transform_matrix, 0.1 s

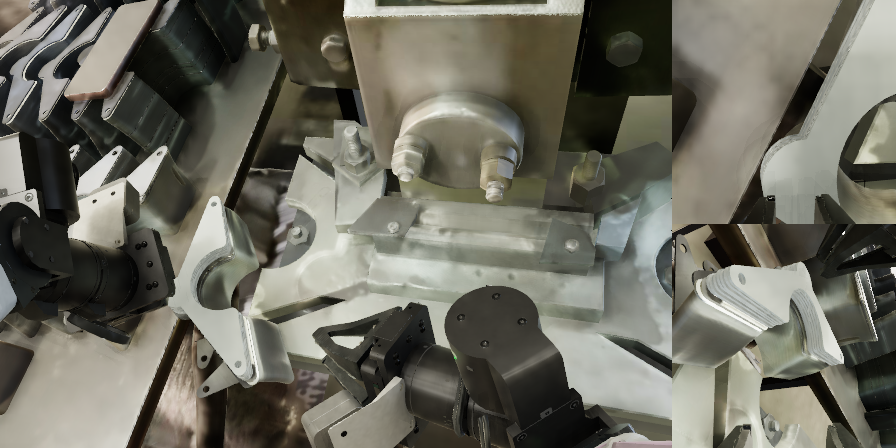R 214 146 120, 12 95 -29, 39 23 89, 25. L 230 351 106, 37 11 -92, 55 -82 12, 13. Camera 72 -13 606, 45 34 -82, 34 -92 -19
right matrix: -0.914 0.388 0.116 0.214 0.218 0.230 0.948 0.146 0.342 0.892 -0.295 0.120; gripper: 0.025
left matrix: 0.749 0.553 0.366 0.230 0.557 -0.824 0.105 0.351 0.359 0.125 -0.925 0.106; gripper: 0.013

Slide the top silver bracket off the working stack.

right matrix: -0.981 0.186 -0.048 0.221 -0.019 0.154 0.988 0.179 0.191 0.970 -0.147 0.115; gripper: 0.024
left gripper: 0.012
